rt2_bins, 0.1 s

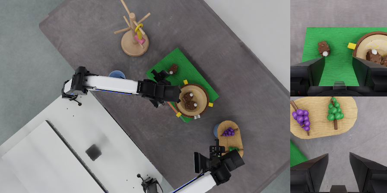R 321 -371 182, 24 -6 -97, -65 -75 -12, 43. L 398 -5 197, 63 -1 -77, -3 -100 -1, 54. Camera 176 -70 1286, 7 9 -99, 75 -66 0

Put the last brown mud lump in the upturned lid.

0 128 128 128 128 128 128 134 134 133 121 129 128 139 96
